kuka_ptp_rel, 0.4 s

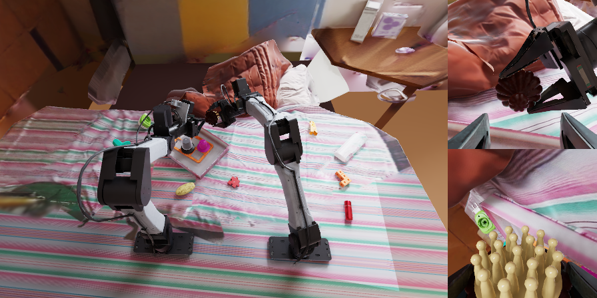R joints 21 143 123 -35 -46 78, 508 94 90, 11 81 -58, -63 -40 -67, 67. L joints 1 92 46 20 32 4, 440 146 157, 77 -52 -37, -49 -85 18, 53. Camera -160 4 842, 56 4 -83, 4 -100 -2

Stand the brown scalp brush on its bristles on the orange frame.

R: PTP_REL {A1 0.13, A2 -0.37, A3 -0.34, A4 0.19, A5 0.08, A6 0.04}
R: GRIP(50.1)
L: PTP_REL {A1 0.07, A2 -0.06, A3 0.10, A4 -0.16, A5 0.08, A6 0.04}
L: GRIP(52.9)
